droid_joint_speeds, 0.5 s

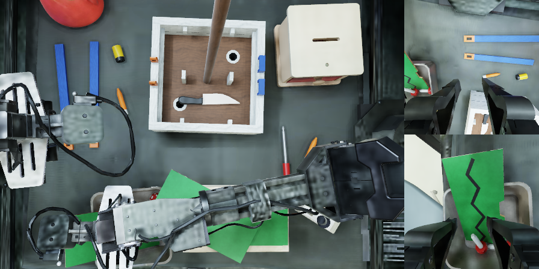R joints 10 48 -52 16 70 10, -181 153 130, -34 33 -88, 94 5 -35, 39. L joints 3 -22 26 0 85 -4, 15 239 208, 0 0 -100, 99 11 0, 31. Camera -2 3 701, 3 -3 -100, 0 -100 3

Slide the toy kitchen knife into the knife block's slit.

[-0.04, -0.29, 0.18, -0.01, 0.09, 0.35, 0.38, 0.06, 0.09, -0.04, 0.02, -0.20, 0.11, 0.53]
